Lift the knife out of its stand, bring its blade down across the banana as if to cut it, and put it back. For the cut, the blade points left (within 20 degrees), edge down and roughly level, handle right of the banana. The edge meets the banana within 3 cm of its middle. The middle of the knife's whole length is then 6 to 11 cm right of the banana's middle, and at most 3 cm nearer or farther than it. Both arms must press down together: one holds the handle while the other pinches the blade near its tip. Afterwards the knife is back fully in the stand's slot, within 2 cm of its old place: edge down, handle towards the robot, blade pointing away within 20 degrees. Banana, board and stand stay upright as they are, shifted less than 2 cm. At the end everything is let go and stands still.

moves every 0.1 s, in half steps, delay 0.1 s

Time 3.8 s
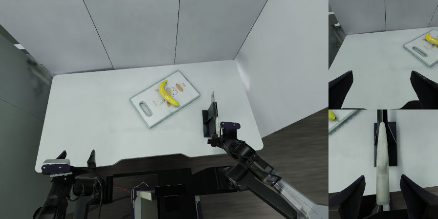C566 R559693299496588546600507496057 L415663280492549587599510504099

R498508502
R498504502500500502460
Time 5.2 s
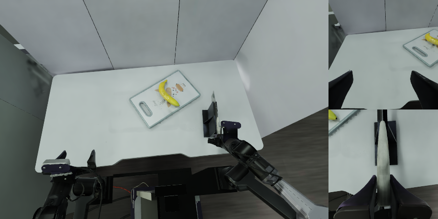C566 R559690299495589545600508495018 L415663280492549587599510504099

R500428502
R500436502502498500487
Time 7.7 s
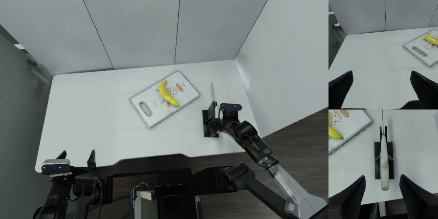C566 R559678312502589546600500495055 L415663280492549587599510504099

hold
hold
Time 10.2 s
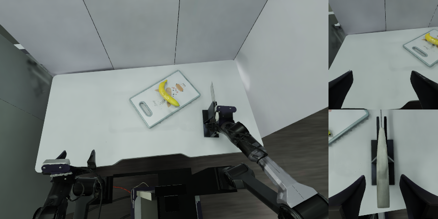C566 R560692316502589545600499496055 L415663280492549587599510504099

hold
R500502500500500500460
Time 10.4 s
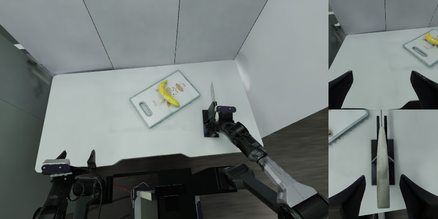C566 R560692316502589545600499496055 L415663280492549587599510504099

R500500500500500500460
R500500500500500500460
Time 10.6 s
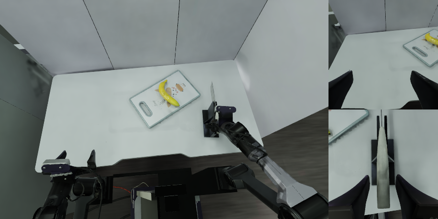C566 R560692316502589545600500496032 L415663280492549587599510504099

R500500500500500500478
R500500500500500500483
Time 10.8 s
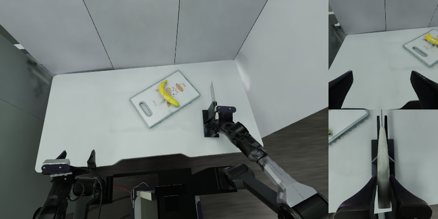C566 R560692316502589545600500496018 L415663280492549587599510504099

R500500500500500500483
R500500500500500500483
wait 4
R500490500
R500482500
R500464500
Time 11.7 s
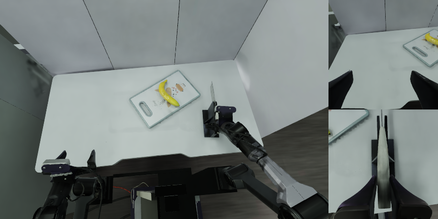C566 R560692316502589545600499496019 L415663280492549587599510504099

R500448500
R498432500
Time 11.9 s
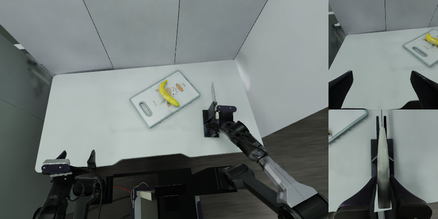C566 R561689315503590544600499495019 L415663280492549587599510504099

R498424502
R496430500
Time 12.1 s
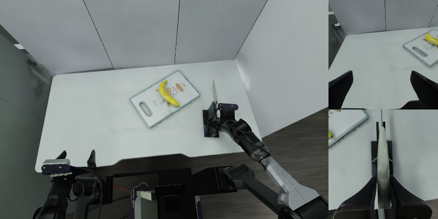C566 R561684316504590544600499495019 L415663280492549587599510504099

R496436500
R496450498
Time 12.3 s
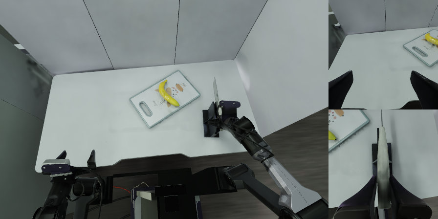C566 R561681316504590544600499495019 L415663280492549587599510504099

R496458498
R496470498
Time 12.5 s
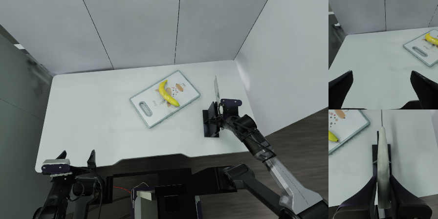C566 R561677316504590544600498494019 L415663280492549587599510504099

R494478500
R494484500
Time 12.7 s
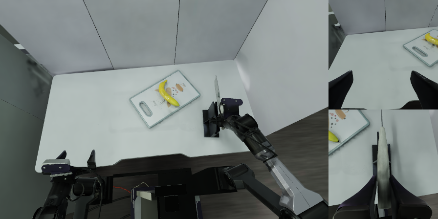C566 R561677316504590544600498494019 L415663280492549587599510504099

R494484500
R496484500
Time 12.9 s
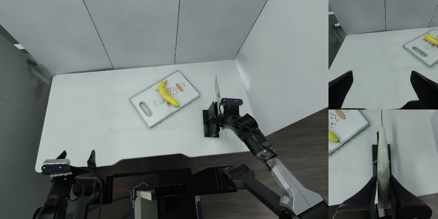C566 R561676316504590543600498494019 L415663280492549587599510504099

R496484500
R496486500
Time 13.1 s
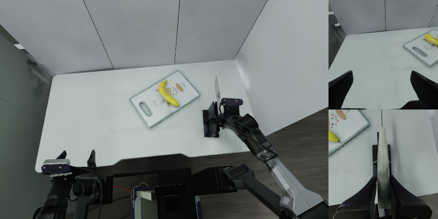C566 R561676316503590544600499495019 L415663280492549587599510504099

R496492500
hold
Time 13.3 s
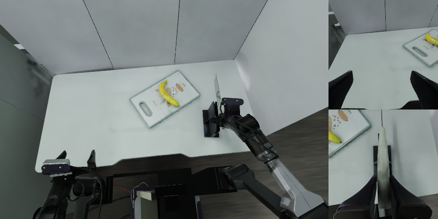C566 R561675316503589545600499495019 L415663280492549587599510504099

hold
hold
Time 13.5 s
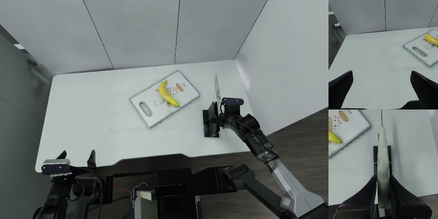C566 R560675316503589545600500495019 L415663280492549587599510504099

hold
R497500510500492500490 L506498506496506504500
R495498518502486498490 L511494511494510506500
R492498536504470498490 L524490528485522511492
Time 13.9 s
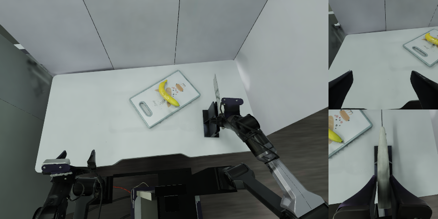C566 R560674316501589545600499499019 L415663281492550586599512503099

R489500553504460498490 L535482542483532515491
R483502571506444496490 L550478567481542517491
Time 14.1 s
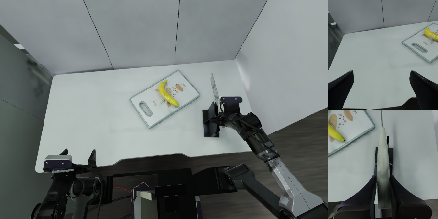C566 R560674318498589545600499506019 L417663282494554584599514497094

R477504583506436496490 L559476584479548519495
R476506589508430497490 L566480600479550519493
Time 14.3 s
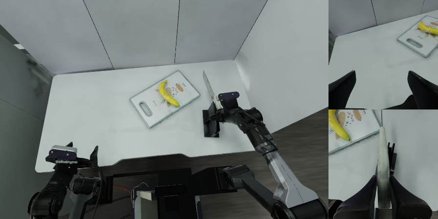C566 R558674323492589545598498522019 L420662288501560580597519484088

R476510591510428499490 L569484609481552517495
R478516589510428499490 L571490615485552515493
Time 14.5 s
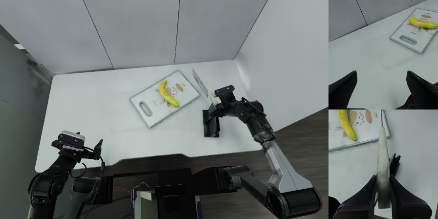C566 R556675330483589543591497541019 L426661296508566574592523469084

R478522589510428499490 L573496619485550513495
R480528587510428499490 L573504621487546511493
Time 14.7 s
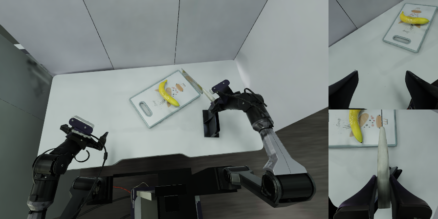C566 R554676337474588540580496560019 L431661305515572568585525454080

R481532583508428497490 L574510623487546509495
R481538579506430498490 L578520621490546507493
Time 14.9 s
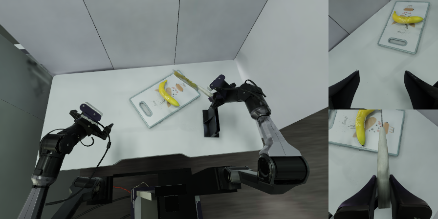C566 R552678345467587537566493575019 L436662315521576562578526442075

R479540575504430498490 L583526619490546507495
R481542573504432498490 L585536616492546505493
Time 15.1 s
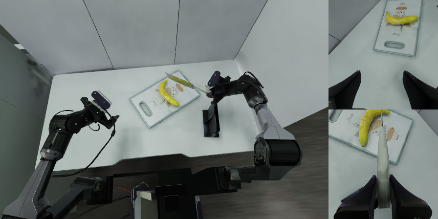C566 R551681352461587531549491587019 L442665325526580554569524431071

R482540569502432498490 L585540614492546503495
R484538559502440500490 L587550610492546503493
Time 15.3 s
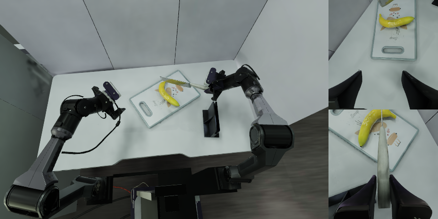C566 R549684359457587525531488594019 L449669335531582548559523422067

R485536549500446500490 L590558602492546501494
R488540535498458502490 L592568590490546501493
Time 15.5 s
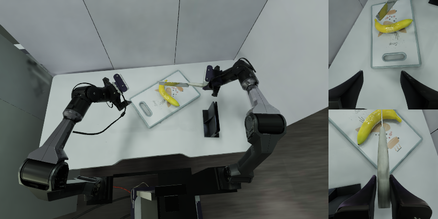C566 R548687365454587518514486598019 L455673346536583542548523415062

R490544525498468502490 L593574582488546501495
R493542514496478502490 L592576570490544499493
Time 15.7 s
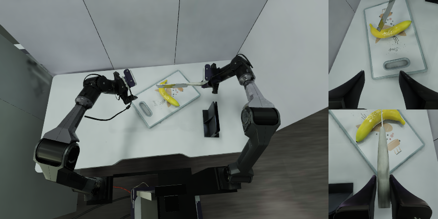C566 R547690369452587514502485599019 L462679354540585535537521409058

R496536506496486502490 L588578560490542497495
R498522500496494504490 L578566541492538497493
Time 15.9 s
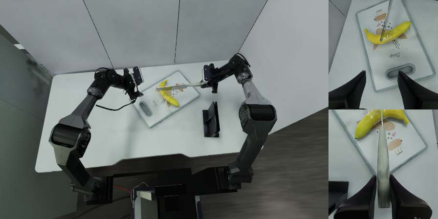C566 R547694370452587511496485599019 L469687361543586528526518405053

R498512494496498504490 L566556528492532496495
R498506494 L551538513494524496493
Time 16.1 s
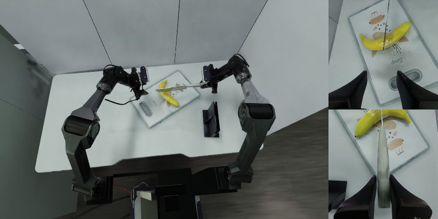C566 R547695371452587510494485599019 L475693366546586523516517403049

R498506494496500504490 L538526504494518496495
R498506494496500504490 L524510498496512498500
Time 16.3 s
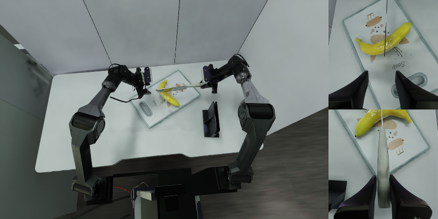C566 R547695371452587510494485599019 L478697367547586519511516402044

R498506494494502504490 L516502495496506498500
R496506494494502504490 L513496491496504498500
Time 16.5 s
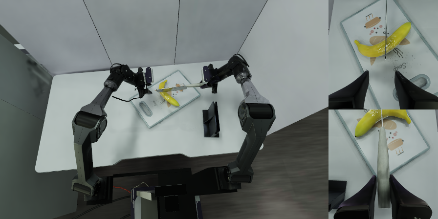C566 R547695371451587510493485599019 L479698368548586518509516402043

R498504494 L511496491
R498502496 L511498491
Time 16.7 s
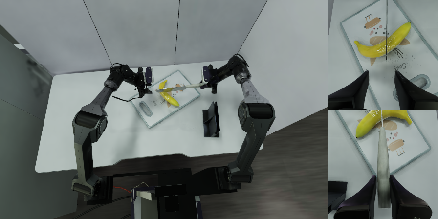C566 R546696370451587509493486599019 L479698368548586518508516402043

L511498491
L508498493
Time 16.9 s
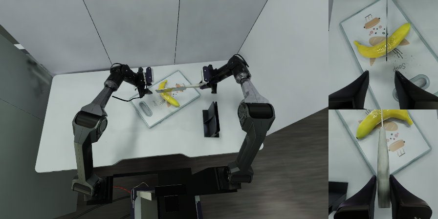C566 R546696370450586508493487599019 L479698368548586517508515401043

L506498496
hold
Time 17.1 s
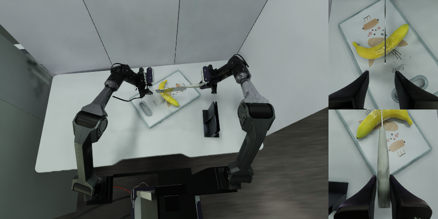C566 R546696370450586508493487599019 L480698367549586516507514401043

hold
hold
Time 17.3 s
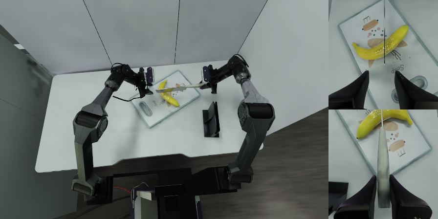C566 R546696370450586508494487599019 L480698367549586516507514401043

hold
L516510501500500500490
L530520502500500500490
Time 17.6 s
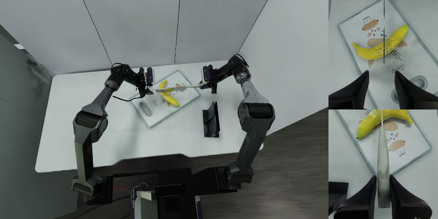C566 R546696370450586508494487599019 L481698367549586516507514401041

L550530501500500500487
L560536504500498500491
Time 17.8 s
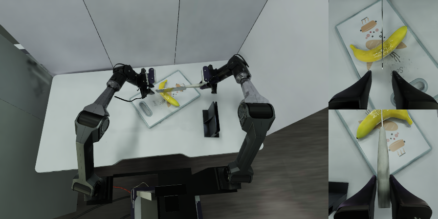C566 R546696370450586508494487599019 L483700366549586514506513401032

L550530509502496500487
L535524512504496500490
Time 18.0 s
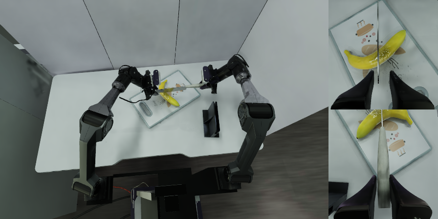C566 R546696370450586508494487599019 L489703366550586513505511401024

L515512513504496502479
L503502514506496502483
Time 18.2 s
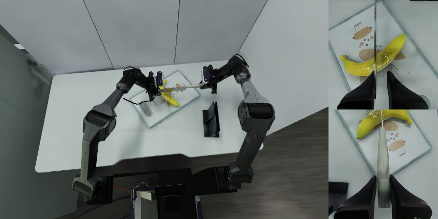C566 R546696370450586508493488599019 L492705366550586513506511401004

L497500512506496502500
R502500504 L497500508
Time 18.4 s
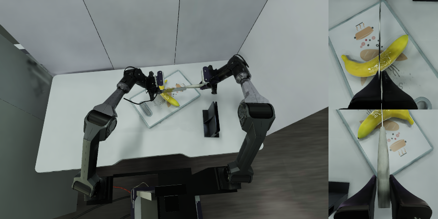C566 R546696369450586507494488599018 L492705366550586513507511401001

R502500504 L497500508
L497500508
R500506504 L498506506
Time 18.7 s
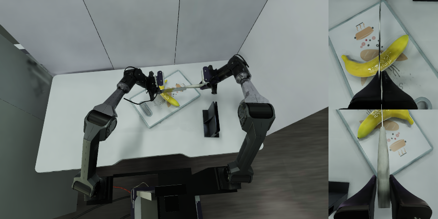C566 R546696369450586508494488599018 L492705366550586514507511401001

R500512502 L498512506
R498518500 L498518504
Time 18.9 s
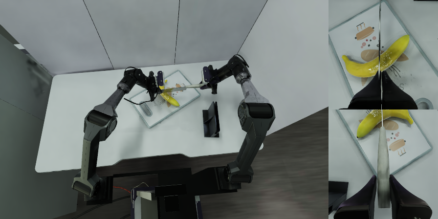C566 R547696370450586508493487599018 L492706367549586514508512401001

R498522498 L496522504
R498524498 L498524504
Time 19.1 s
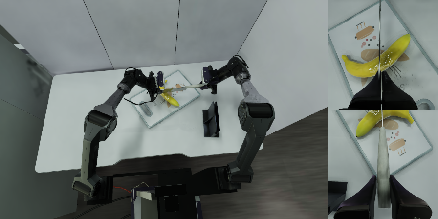C566 R546698370450586508493487599018 L492707367549586515508513401001

R500524498 L498524504
R500520498 L498522502
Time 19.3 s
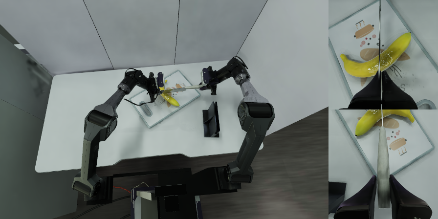C566 R546699370450586509493486599018 L492708367549586515508513401001

R500518498 L498520502
R500512498 L498514502
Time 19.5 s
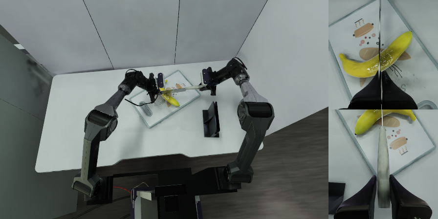C566 R546701370450586509493486599018 L492709367549586515508513401001

R500510498 L498512502
R500510498 L498512502
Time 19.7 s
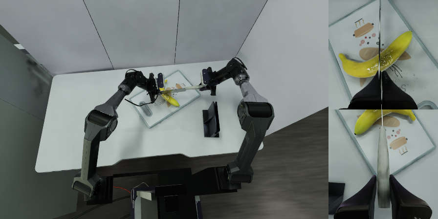C566 R546701370450586509493486599018 L492709367549586516508514401001

R500510496 L498512502
R500508496 L498512502
R500508496 L498512502
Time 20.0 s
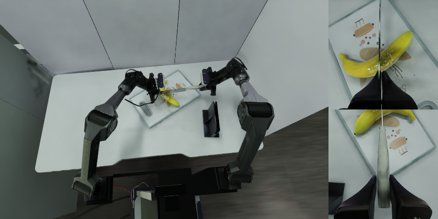C566 R546701370450586509493486599018 L492709367549586516508514401001

R498508496 L498510500
R500508496 L498510500
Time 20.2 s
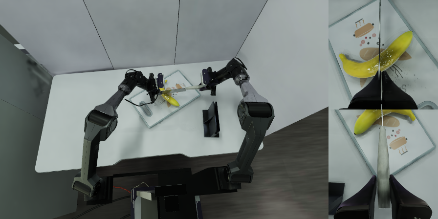C566 R546701370450586509493486599018 L492709367549586516508514401001

R500506496 L498510500
R498506498 L498510500
